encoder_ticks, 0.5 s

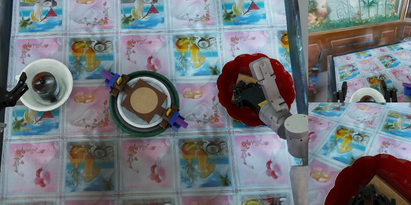R joints 0 18 -2 -101 1 46 29, 498 -218 37, 69 33 -64, 43 -90 0, 14. L joints 6 16 -32 -126 -9 48 -42, 463 332 250, 93 -26 -24, -27 -96 -1, 70. Camera 130 21 1089, 30 -1 -95, -3 -100 0
2054,2258,2029,903,2060,2573,2383,14,2118,2235,1685,618,1941,2596,1568,70

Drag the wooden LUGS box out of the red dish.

2070,2305,2047,794,2080,2690,2437,0,2079,2425,1766,765,1897,2545,1368,54
